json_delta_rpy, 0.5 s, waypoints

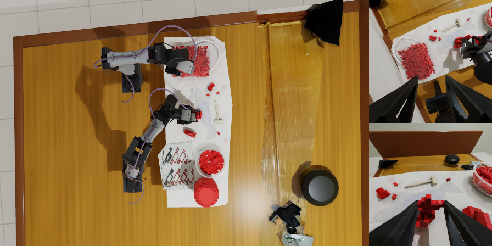R 341 34 80, 89 -12 -44, -12 -99 2, 46. L 277 262 262, 35 -13 -93, -30 -95 2, 50. Camera 351 1 1996, -4 0 -100, 100 -1 -4

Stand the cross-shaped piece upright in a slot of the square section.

{"right": {"position": {"x": 0.5, "y": 4.0, "z": 9.9}, "rotation": {"roll": 1.3, "pitch": -3.2, "yaw": -1.3}, "grip": 0.01}, "left": {"position": {"x": 0.0, "y": 0.0, "z": 0.1}}}
